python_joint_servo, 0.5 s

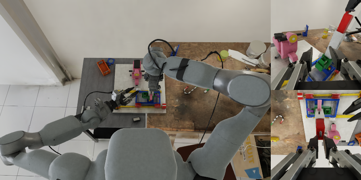R joints -103 -70 75 104 14 22 -55, 471 -70 267, 26 -1 -97, 2 100 0, 14. L joints 18 -25 54 -116 -74 -16 -1, 458 23 172, 62 -76 -19, -70 -64 31, 36. Camera -7 4 1229, 40 2 -91, 1 -100 -1
right.servo_j([-1.793, -1.230, 1.312, 1.813, 0.250, 0.379, -0.958])
right.gripper.move(0.014)
left.servo_j([0.323, -0.442, 0.943, -2.026, -1.290, -0.275, -0.017])
left.gripper.move(0.036)

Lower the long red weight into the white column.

right.servo_j([-1.857, -1.227, 1.313, 1.830, 0.195, 0.328, -0.939])
right.gripper.move(0.000)
